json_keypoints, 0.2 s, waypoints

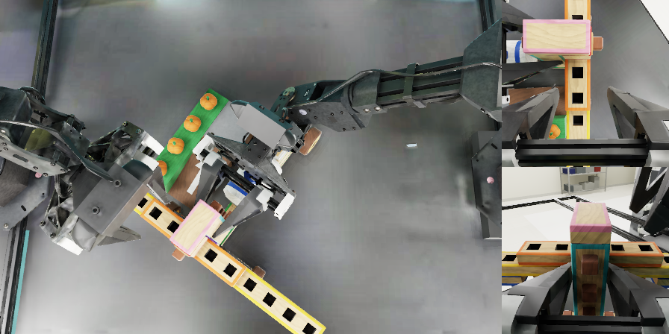R -92 62 178, -82 57 0, 57 82 0, 31. L -94 135 232, -30 -42 -86, -83 56 1, 49. Camera -167 -22 774, 25 5 -97, 3 -100 -4
{"right": {"points": [6.1, -7.1, 178.0, -106.8, 40.9, 178.5, -77.6, 82.7, 178.4]}, "left": {"points": [-58.3, 185.3, 335.4, -122.5, 154.6, 232.8, -65.5, 115.8, 231.9]}}

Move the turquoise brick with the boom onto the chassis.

{"right": {"points": [6.1, -7.1, 177.9, -97.8, 53.7, 178.4, -86.4, 70.1, 178.4]}, "left": {"points": [-55.0, 185.8, 341.3, -119.2, 154.7, 238.6, -61.0, 115.9, 237.8]}}
